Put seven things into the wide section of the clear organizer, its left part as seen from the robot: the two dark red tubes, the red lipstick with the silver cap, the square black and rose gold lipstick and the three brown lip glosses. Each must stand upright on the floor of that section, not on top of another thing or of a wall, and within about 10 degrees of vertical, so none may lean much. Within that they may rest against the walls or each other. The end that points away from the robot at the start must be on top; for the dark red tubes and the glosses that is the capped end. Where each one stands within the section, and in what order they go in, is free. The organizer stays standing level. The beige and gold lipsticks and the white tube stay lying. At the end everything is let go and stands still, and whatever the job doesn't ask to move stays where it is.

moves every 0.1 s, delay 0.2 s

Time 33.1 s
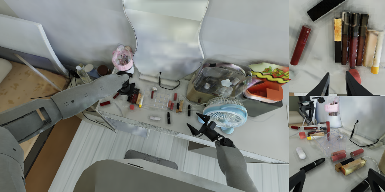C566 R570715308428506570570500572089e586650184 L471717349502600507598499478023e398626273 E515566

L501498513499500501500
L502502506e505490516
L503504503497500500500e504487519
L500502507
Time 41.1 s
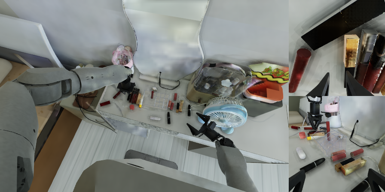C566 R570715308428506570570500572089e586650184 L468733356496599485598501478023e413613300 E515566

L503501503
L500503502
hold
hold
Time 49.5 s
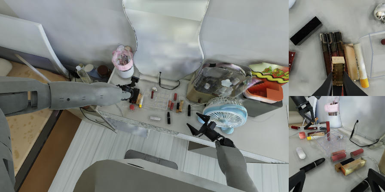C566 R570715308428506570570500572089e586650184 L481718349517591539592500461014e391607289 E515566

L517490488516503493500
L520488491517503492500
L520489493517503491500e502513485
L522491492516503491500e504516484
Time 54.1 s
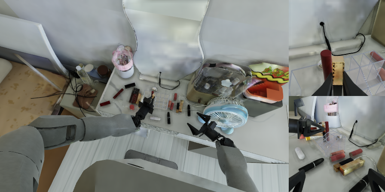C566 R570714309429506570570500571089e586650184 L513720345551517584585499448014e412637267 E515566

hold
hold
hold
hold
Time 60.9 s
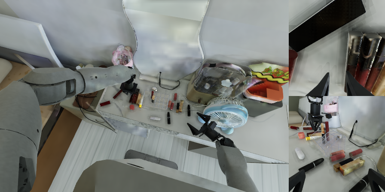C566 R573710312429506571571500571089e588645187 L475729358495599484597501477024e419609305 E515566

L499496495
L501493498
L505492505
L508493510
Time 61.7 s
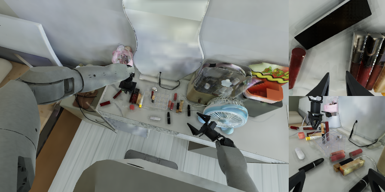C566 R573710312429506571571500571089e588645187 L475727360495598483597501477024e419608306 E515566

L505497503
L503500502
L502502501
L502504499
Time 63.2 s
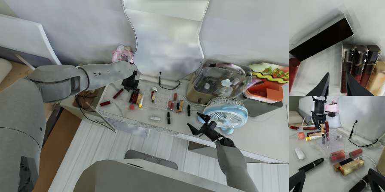C566 R573710312429506571571500571089e588645187 L478727364496599483597500477023e423608308 E515566

L500498500
L500498500
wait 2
L502500497
L503503494500501500500
L502506495
L502508497
L501504500
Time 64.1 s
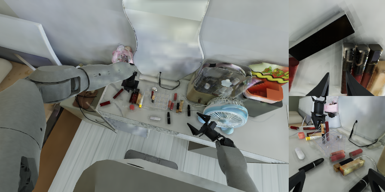C566 R573710312429506571571500571089e588645187 L478728362495598483597501477023e423609307 E515566

L497502502
L495502502
L492501502
L490501502
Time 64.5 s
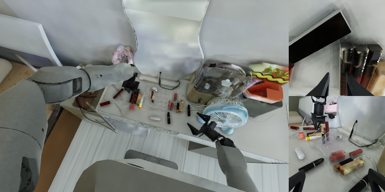C566 R573710312429506571571500571089e588645187 L479729362496598482597500476023e424609307 E515566

L489502502
L491502502
L492501502
L493501502
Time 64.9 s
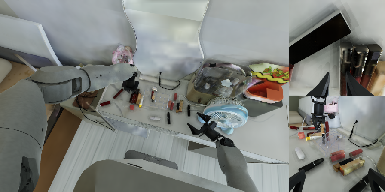C566 R573710312429506571571500571089e588645187 L479729362498598482597498476023e424609307 E515566

L493501501
L493501501
L493502501
L493501501
L493501501
L492502501
L493501502
L493501501
L493501501
L493501501
L491501502
L490501502
L489501502
L488500503
L488500502
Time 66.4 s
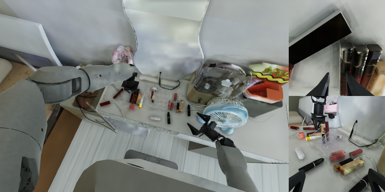C566 R573710312429506571571500571089e588645187 L479729362498598482597497476023e424609307 E515566

L489499502
L490499502
L492499502
L494496501
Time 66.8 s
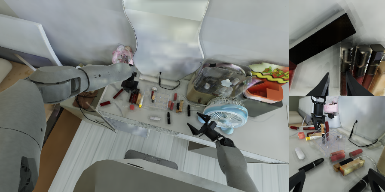C566 R573710312429506571571500571089e588645187 L478729362498598482597498476023e423609307 E515566

L494494501
L501492503
L508491506
L513491507
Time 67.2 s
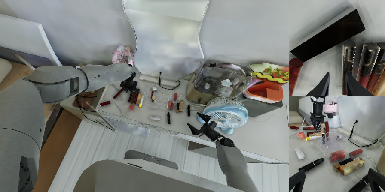C566 R573710312429506571571500571089e588645187 L475729362495598483597501476023e422609307 E515566

L514490508
L515490507
L512491507
L507493505
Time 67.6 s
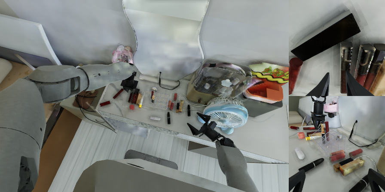C566 R573710312429506571571500571089e588645187 L477728363495598483597501476023e423608308 E515566

L505496504
L504498503
L504500503
L504501502
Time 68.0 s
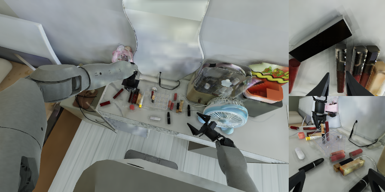C566 R573710312429506571571500571089e588645187 L479727364495598483597501476023e424608308 E515566

L504499501
L504498501
L504497501
L503497501
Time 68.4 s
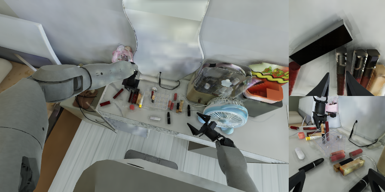C566 R573710312429506571571500571089e588645187 L479728365495598483597501476023e425609308 E515566

L503497501
L503497501
L503497501
L502498500
L502498500
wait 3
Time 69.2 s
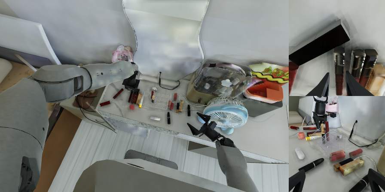C566 R573710312429506571571500571089e588645187 L480728365495598483597501476023e426609308 E515566

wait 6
L500501500
L501504500499499499500
L502506500
L501507500
L500507499
L499507498
L498505498
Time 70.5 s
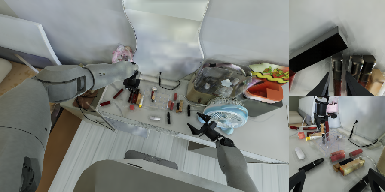C566 R573710312429506571571500571089e588645187 L481729366497598483597499477023e428610308 E515566

L499504498
L499502498500500501495
L499501498500500501495
L499500498500500500490
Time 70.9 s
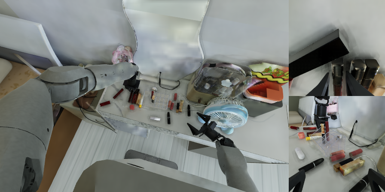C566 R573710312429506571571500571089e588645187 L481731366497598483597499477022e430611308 E515566

L499500498500500500491
L498500498500500500493
L498500498500500500495
L499500498500500500495
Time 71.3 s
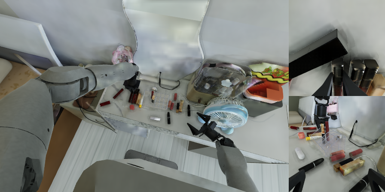C566 R573710312429506571571500571089e588645187 L481731366497598483597499477014e430611308 E515566

L500500498500500500495
L500491497500500500505
L499483497
L498470497504500499500
L496459500509499498500
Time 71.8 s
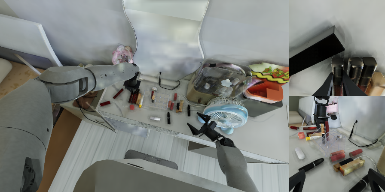C566 R573710312429506571571500571089e588645187 L481730364496598482597500476014e428610308 E515566

L495453498511500496500
L494453499513501496500
L499462500516503496500
L506470500518505495500
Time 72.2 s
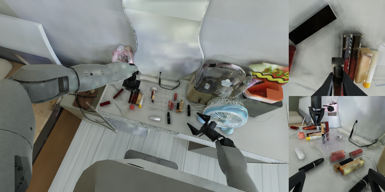C566 R573710312429506571571500571089e588645187 L481718360499600493597499476014e413604306 E515566

L508477497519505495500
L511480493518506494500
L509484489516506494500
L508484491516506494500
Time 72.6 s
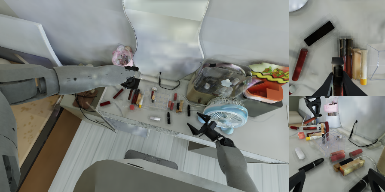C566 R573710312429506571571500571089e588645187 L484706361506598520595500470014e400599302 E515566

L507482495517506494500
L508481495518506493500
L509482494517505492500e484501482
L508484492516506492500e486503481
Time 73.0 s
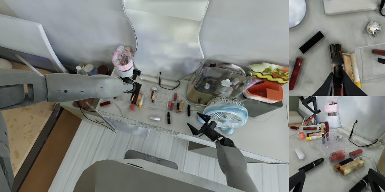C566 R573710312429506571571500571089e588645187 L488701358517589542592501461014e394597297 E515566

L507488490515506492500
L507489490516506492500
L508488493516505491500
L510487494516505491500
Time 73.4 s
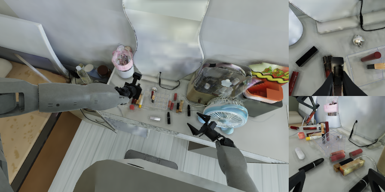C566 R573710312429506571571500571089e588645187 L492696355531574560588500453014e389598291 E515566

L510488494515506491500
L510489493515506490500e497509484
L509490494515506490500e499512483
L508494492516505490500
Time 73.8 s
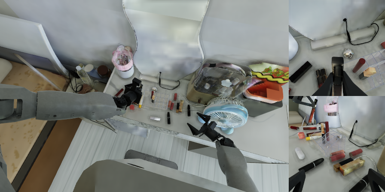C566 R573710312429506571571500571089e588645187 L497691351546554571584500446014e387600286 E515566

L508496490515505489500
L512495491514506489500
L513491493514506489500
L512490496514506488500
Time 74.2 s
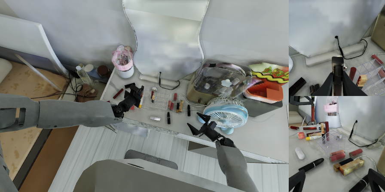C566 R573710312429506571571500571089e588645187 L500688348558529576580500440014e387605281 E515566

L510496497512505490500
L510502498509504492500e513519489
L508505501505502496500e511517488
L505508501
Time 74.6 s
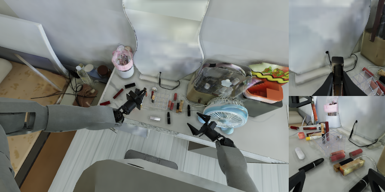C566 R573710312429506571571500571089e588645187 L504686346567506574574500433014e390610279 E515566

L502511499
L502508504
L503506506
L504505505e507510491
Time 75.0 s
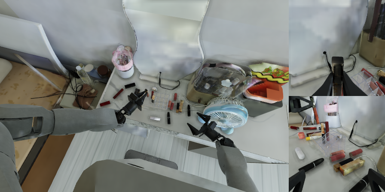C566 R573710312429506571571500571089e588645187 L505690346568503574574500432014e394615276 E515566

L504506504e507511488
L502510502
L503514500493500506500
L504512503487500511500
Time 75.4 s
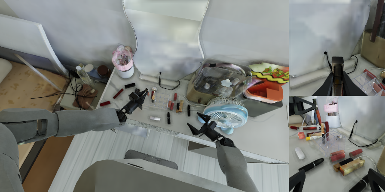C566 R573710312429506571571500571089e588645187 L506693348567502574574500433014e396619274 E515566

L504505505492500507500
L500498511e502501499
L499501511e504504496
L500503505500500501500
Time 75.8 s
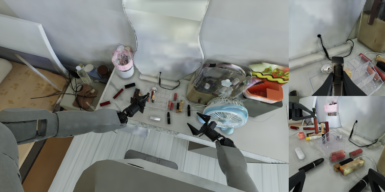C566 R573710312429506571571500571089e588645187 L508700344568518571573498431014e396618274 E515566

L504506496
L503505499
L502504503
L501503504
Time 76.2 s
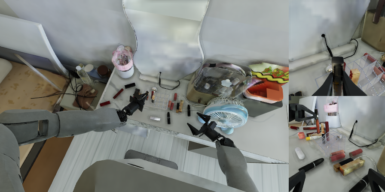C566 R573710312429506571571500571089e588645187 L506702347567518572574500432014e397620273 E515566

L501499504
L502497503
L502496503e501501497
L502496503
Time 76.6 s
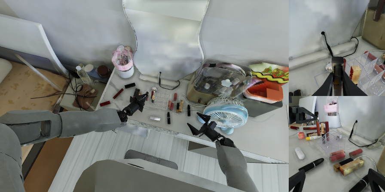C566 R573710312429506571571500571089e588645187 L506704347566518572574500432014e398621273 E515566

L501497502
L501497502
L500497503
L500498502
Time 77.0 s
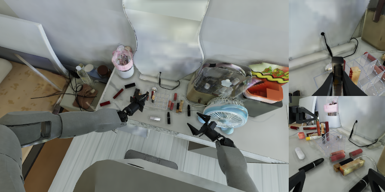C566 R573710312429506571571500571089e588645187 L507704347567518572574500432014e398621272 E515566

L500498501
L501497501
L501497501
L500498500
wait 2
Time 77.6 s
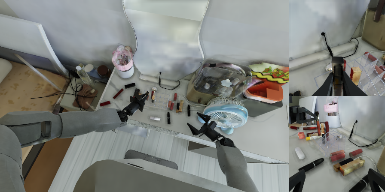C566 R573710312429506571571500571089e588645187 L507704348567518573574500432014e398621272 E515566

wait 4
L501499509
L502500517
L502502521
L504501523
L505504516
L505508507
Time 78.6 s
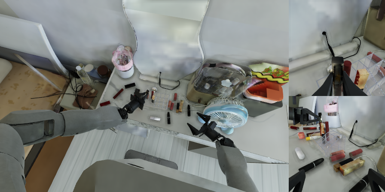C566 R573710312429506571571500571089e588645187 L507706352567518572573500432014e401622273 E515566

L503508502e509507494
L502507500e507507493
L500505498
L499506495
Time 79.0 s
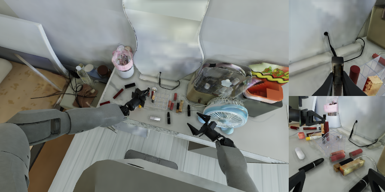C566 R573710312429506571571500571089e588645187 L509708357567517572573500432014e404625274 E515566

L499503496499500500514
L500501498499500500508
hold
hold
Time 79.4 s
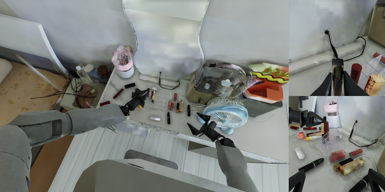C566 R573710312429506571571500571089e588645187 L509709357567518572574500432020e405626273 E515566

hold
hold
L497498496
L494497492
L486495485
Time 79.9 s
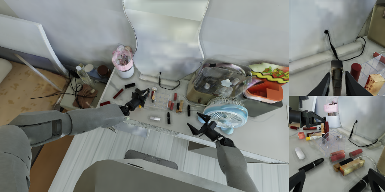C566 R573710312429506571571500571089e588645187 L509709356567518572574500432022e405626273 E515566

L478494480
L466498485496502505500e469482488
L459503492491504510500e465476493
L466502499492503509500
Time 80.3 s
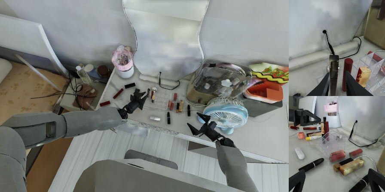C566 R573710312429506571571500571089e588645187 L505708350568519571573499431022e400623271 E515566

L465499502493502509500
L465499501491504510500
L475496500493504508500
L468496504494503509500
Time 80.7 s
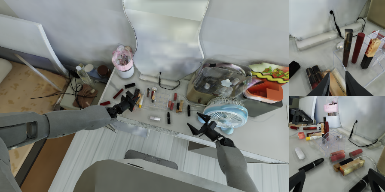C566 R573710312429506571571500571089e588645187 L492711347567537564569499428022e389615269 E515566

L463500502492503511500
L473498500493504508500
L469498503493503510500
L467499501491504512500
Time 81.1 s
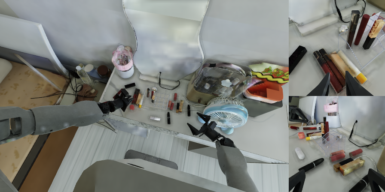C566 R573710312429506571571500571089e588645187 L483712346566550556565499424022e383608271 E515566

L467498500490506514500
L466498503490506515500
L469498506491505515511e492484504
L473497506492505515511e495488504
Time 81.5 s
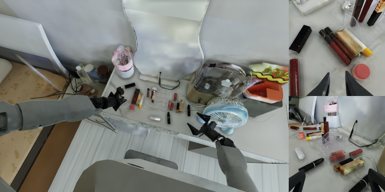C566 R573710312429506571571500571089e588645187 L469714344558570541559498420022e377600273 E515566

L478498503492505515507
L479502498490506515500
L481500502491506515500
L483497507493505515500
